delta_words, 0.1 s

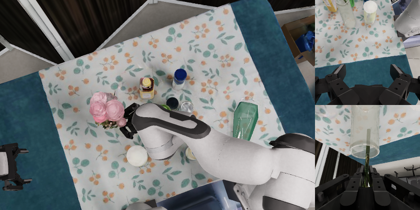R -128 1346 194, -76 63 15, -18 0 -98, 9. L -414 1244 28, 43 90 6, 19 -2 -98, 85. Camera 1591, 1 98 18, 100 -1 0

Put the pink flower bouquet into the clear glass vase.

R right 2 down 22 away 6 tipright 1 close 9 L right 0 tipaway 0
